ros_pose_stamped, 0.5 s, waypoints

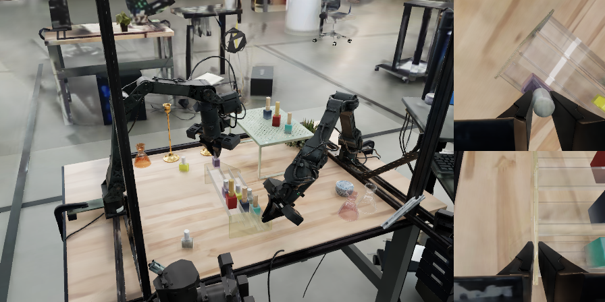R -250 38 54, 6 70 -71, 100 -9 0, 4. L 16 101 153, 11 -16 -98, -82 -57 0, 15. Camera -1062 483 789, 82 -32 -48, -37 -93 0
right_pose: {position: {x: -0.2503, y: 0.0384, z: 0.0540}, orientation: {x: -0.682, y: -0.624, z: -0.280, w: 0.259}}
right_gripper: {position: 0.0038}
left_pose: {position: {x: 0.0162, y: 0.1015, z: 0.1527}, orientation: {x: 0.883, y: -0.459, z: 0.086, w: 0.047}}
left_gripper: {position: 0.0153}

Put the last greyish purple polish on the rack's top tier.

right_pose: {position: {x: -0.2503, y: 0.0384, z: 0.0541}, orientation: {x: -0.683, y: -0.623, z: -0.279, w: 0.259}}
right_gripper: {position: 0.0000}
left_pose: {position: {x: 0.0125, y: 0.1017, z: 0.1350}, orientation: {x: 0.885, y: -0.455, z: 0.086, w: 0.047}}
left_gripper: {position: 0.0000}
